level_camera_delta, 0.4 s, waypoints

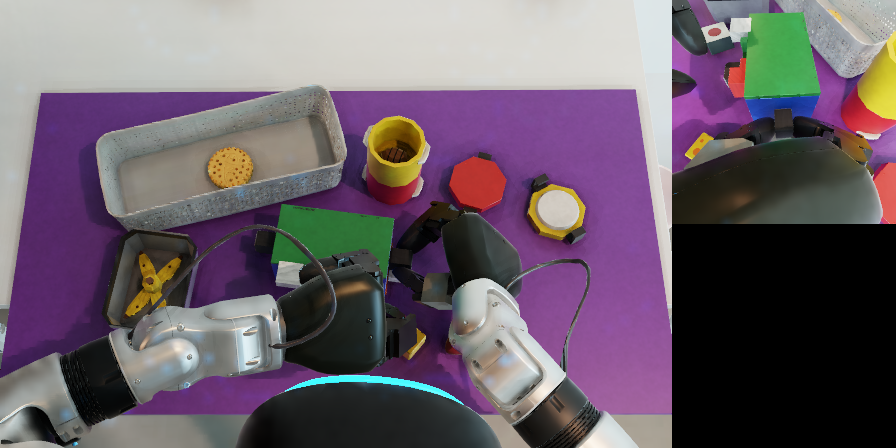R 58 818 285, -77 62 17, 21 -1 98, 15, tips -30 74 133, -27 95 125, -56 41 57. L 9 767 221, 14 86 50, 98 -6 -18, 30, tips 3 64 132, 5 101 135, 44 42 57. Camera 855, -1 93 37, 100 1 0

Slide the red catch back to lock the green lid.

R502500500500500499485t500501500i500500500 L499504498497500502498t500500500i500499500m500500500
